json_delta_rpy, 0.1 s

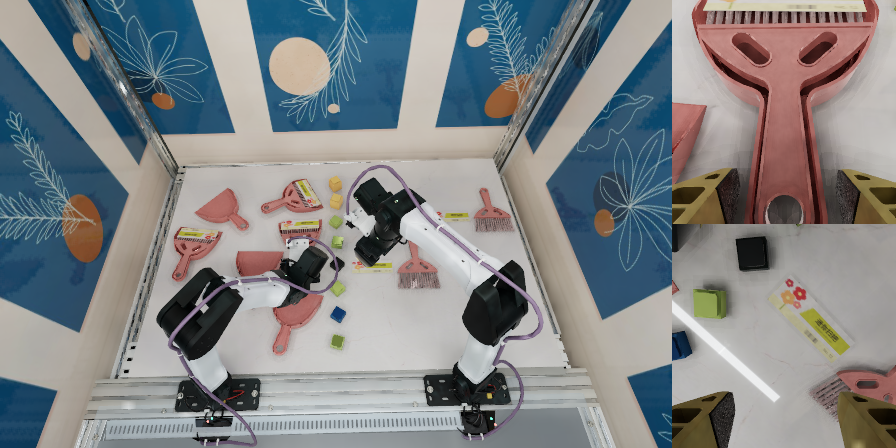R 305 -88 161, 14 14 -98, 71 -70 0, 52. L 345 109 26, 72 4 -69, 7 -100 0, 50. Camera -140 6 974, 55 0 -84, -2 -100 -1

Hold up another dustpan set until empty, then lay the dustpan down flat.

{"right": {"grip": 0.57}, "left": {"rotation": {"roll": 0.2, "pitch": 0.0, "yaw": 0.0}}}
